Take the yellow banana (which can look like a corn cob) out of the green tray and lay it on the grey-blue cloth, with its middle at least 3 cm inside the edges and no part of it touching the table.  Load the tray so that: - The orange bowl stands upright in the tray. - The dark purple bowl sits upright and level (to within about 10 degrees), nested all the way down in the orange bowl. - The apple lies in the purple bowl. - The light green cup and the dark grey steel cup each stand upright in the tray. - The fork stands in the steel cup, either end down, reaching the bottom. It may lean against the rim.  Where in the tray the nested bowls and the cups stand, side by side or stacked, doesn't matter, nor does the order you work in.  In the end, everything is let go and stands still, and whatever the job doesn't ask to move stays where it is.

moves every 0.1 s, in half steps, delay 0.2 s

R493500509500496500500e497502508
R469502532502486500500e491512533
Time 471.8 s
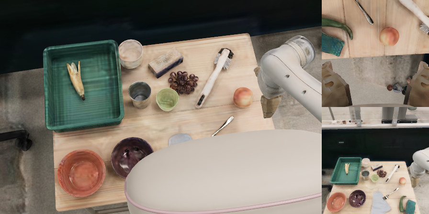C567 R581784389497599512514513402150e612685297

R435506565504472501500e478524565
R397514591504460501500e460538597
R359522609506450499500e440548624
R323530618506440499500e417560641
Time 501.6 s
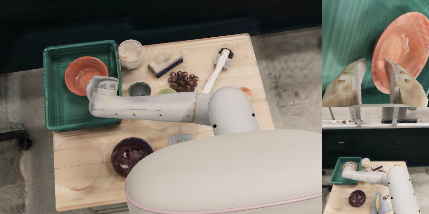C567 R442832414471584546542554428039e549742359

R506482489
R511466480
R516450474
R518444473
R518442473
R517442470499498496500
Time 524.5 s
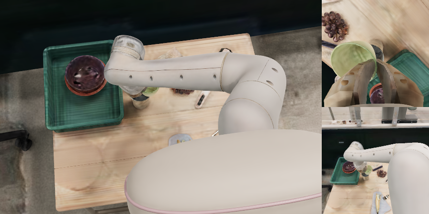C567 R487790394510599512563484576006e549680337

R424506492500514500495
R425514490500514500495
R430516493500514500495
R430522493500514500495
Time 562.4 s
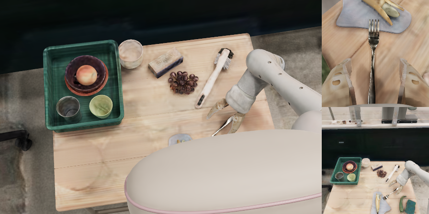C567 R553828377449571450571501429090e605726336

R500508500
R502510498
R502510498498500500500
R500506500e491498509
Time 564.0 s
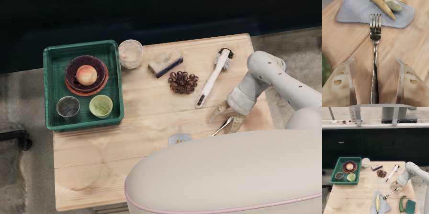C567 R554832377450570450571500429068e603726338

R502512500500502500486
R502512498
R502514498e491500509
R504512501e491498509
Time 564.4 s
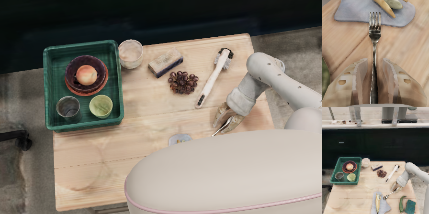C567 R554834376449570450570500429032e603727338

R500510498
R500510500
R500514498
R500512500
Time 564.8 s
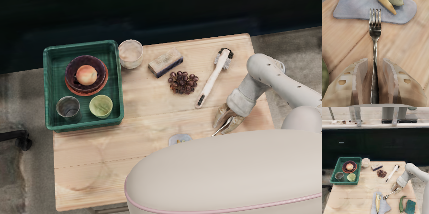C567 R554835377449570450570500429032e602727339

R500508502
R500500500
hold
hold
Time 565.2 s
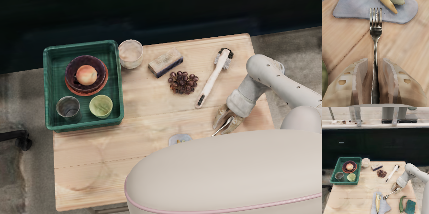C567 R554836376449570450570500429032e601728339

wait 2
R500502500500500500467
R500504500500500500467
R500502500500500500482
R500502500500500500493
R500502500500500500493
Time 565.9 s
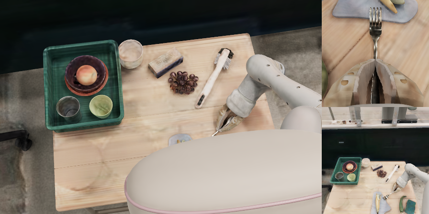C567 R554836376449570450570500429007e601727339

R500502500500500500493
R500484500
R500468500
R498446502
R493434503
R477432506506498499493
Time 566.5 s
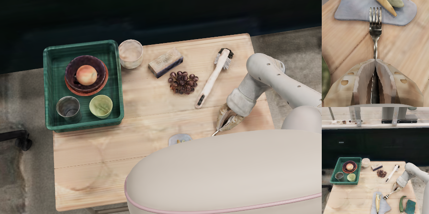C567 R554833376450570450570499429007e601725339

R464436509513498496493
R452444511515496494493
R446448512515496494493
R439452513515496494493
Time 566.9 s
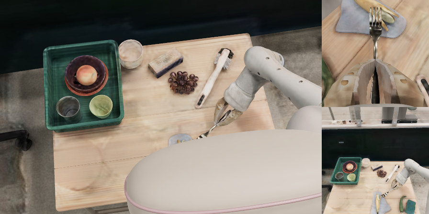C567 R549822377451574453570501429007e601715336

R439456513517494495493
R435458512517494493493
R436460510517494493493
R434460510517494493493
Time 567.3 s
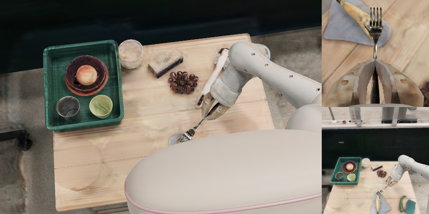C567 R538814380456581461572506431007e596705334

R434464510515494492493
R431464511517492493493
R431466511517494493493
R431466511517494493493
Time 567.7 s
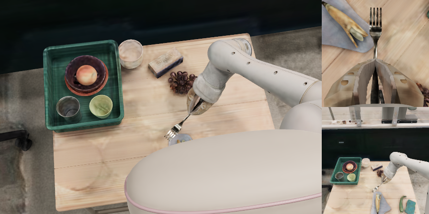C567 R526808382462588470575509434007e589696333

R432468509515492492493
R430470509515492492493
R428470509517492493493
R428470509518492491493
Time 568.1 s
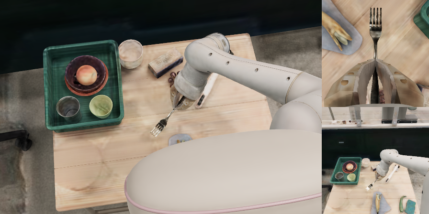C567 R511802385470593480578512438007e580689333

R428470509516494490493
R428472509516492490493
R432474509518492491493
R430474509518492491493
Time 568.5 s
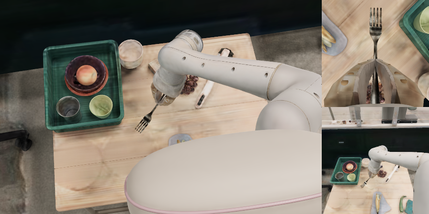C567 R499798387476596489581513442007e572685334

R430474509516492490493
R428476509516494490493
R427478511516494490493
R428476509516492490493
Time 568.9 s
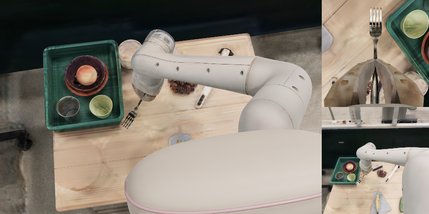C567 R486794390483599500584514447007e561681335

R428476509516492490493
R427476511516492490493
R427478511516494488493
R426478509516494488493
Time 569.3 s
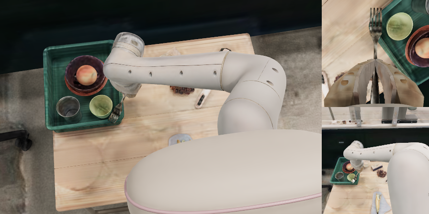C567 R473790392491599511587513452007e549679337

R424478508514492490493
R426482509514492490493
R426484509514494488493
R426486507514494488493
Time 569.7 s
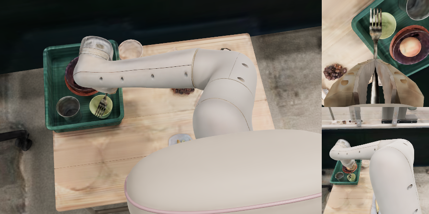C567 R460786395498598521590511457007e535679338

R424486506514494488493
R426488509514494486493
R428490507514494488493
R451494500509496493493
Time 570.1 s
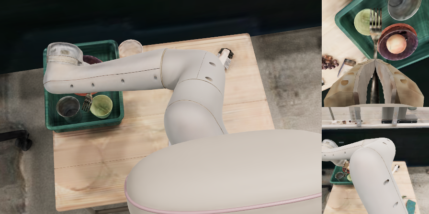C567 R446783398507595532592507461007e521681339

R461496502507496495493
R465494507507496493493
R461496502507496493493
R467496503505498495493
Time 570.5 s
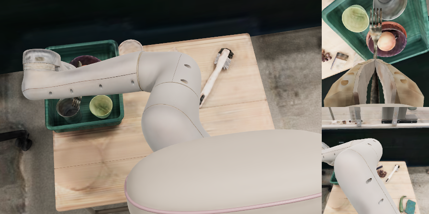C567 R437782399511592539593504464007e510683338

R482498501
R486500502502498498493
R487500504505498497493
R486502502
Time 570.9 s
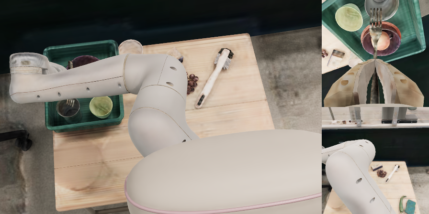C567 R432782399513590542594502466007e503685338

R486502500502500498493
R489500502
R490500500503500496493
R489500502e476496488
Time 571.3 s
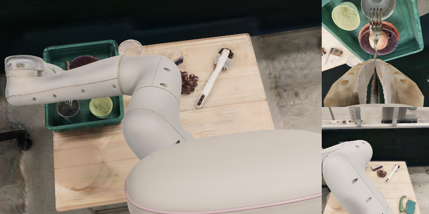C567 R429782400514589543594501466007e500686337

R488500500e478494486
R494498499
R496498497
hold
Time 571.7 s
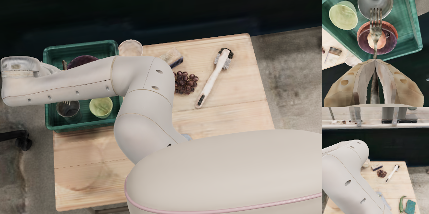C567 R427783401516588545594500466007e497686336

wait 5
R501524496
R499552492
R501568492
R501570492
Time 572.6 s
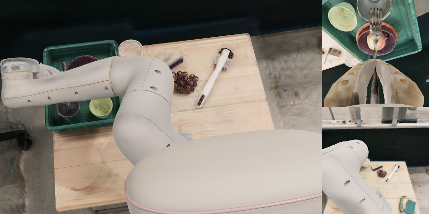C567 R427785400515588545594501466007e496687336

R503564492
R503554492
R503544494
R502526498
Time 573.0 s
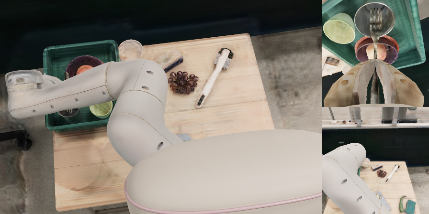C567 R426799398515588545594500466007e493691338

R502522498
R502522498
R503524496
R502520498
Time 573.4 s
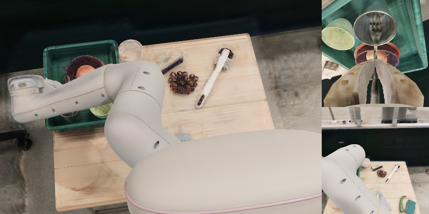C567 R426803397516588545594500466007e491693339

R502516498
R502514498
R502514500
R502514500
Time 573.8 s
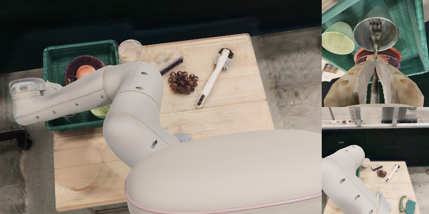C567 R426806397516588545594500466007e490695339

R502514498
R502510500
R502506500
R502504500
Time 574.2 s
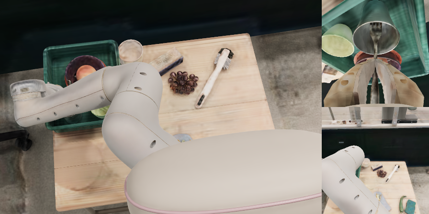C567 R426808397516588545594500466007e490695339

hold
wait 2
R502502500502500500538
R500502500502500500538
R500500500500500500528
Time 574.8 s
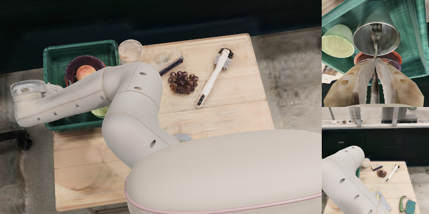C567 R427809397516588545594500466015e490696339

R498500500500500500509
hold
hold
hold
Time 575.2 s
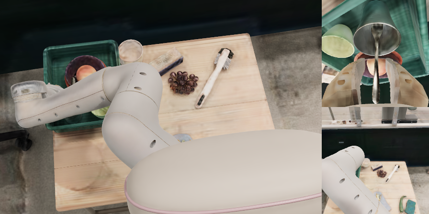C567 R427809397516588545594500466043e490695339

R495482491
R493464483
R486448473
R487442468
R489438466
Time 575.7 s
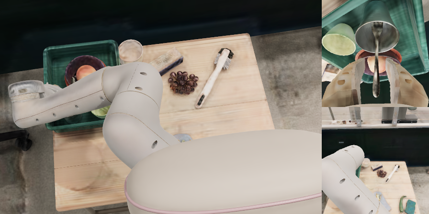C567 R426805395516588545594500466043e491693338

R493438467
R499440465
R504442462
R505450466
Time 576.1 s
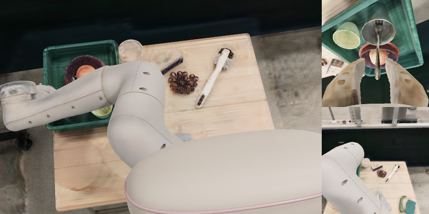C567 R425793388516588545594500466043e493687335

R507456471
R503474482
R499490492
R499498496
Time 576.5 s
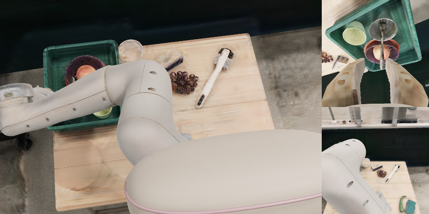C567 R427784383516588545594500466043e497681332

hold
hold
hold
hold
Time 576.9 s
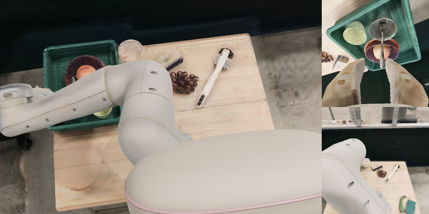C567 R427784382516588545594500466043e498681332

hold
hold
hold
hold
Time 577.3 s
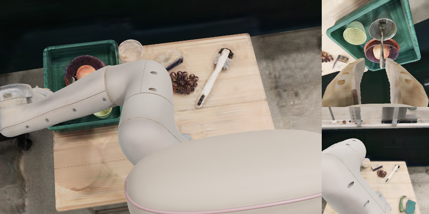C567 R427783382516588545594500466043e498681332

hold
hold
hold
hold
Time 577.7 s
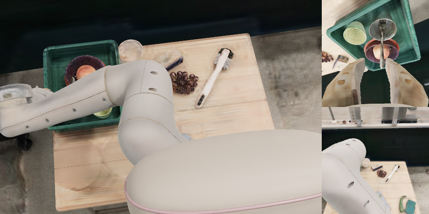C567 R427783382516588545594500466043e498681332

done
